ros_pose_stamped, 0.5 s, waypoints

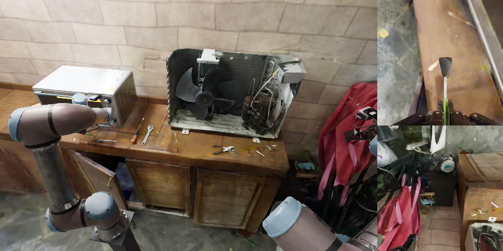R 371 -535 422, 49 -1 -87, -1 100 -2, 88. L 490 891 79, 5 30 -95, 99 -17 0, 9. Camera -341 33 1069, 71 14 -69, 19 -98 0
right_pose: {position: {x: 0.3711, y: -0.5348, z: 0.4221}, orientation: {x: -0.009, y: 0.967, z: -0.009, w: 0.255}}
right_gripper: {position: 0.0875}
left_pose: {position: {x: 0.4903, y: 0.8905, z: 0.0785}, orientation: {x: -0.756, y: -0.636, z: -0.119, w: 0.100}}
left_gripper: {position: 0.0087}

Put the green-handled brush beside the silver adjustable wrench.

right_gripper: {position: 0.0876}
left_pose: {position: {x: 0.4877, y: 0.7060, z: 0.2097}, orientation: {x: -0.844, y: -0.513, z: -0.133, w: 0.083}}
left_gripper: {position: 0.0000}
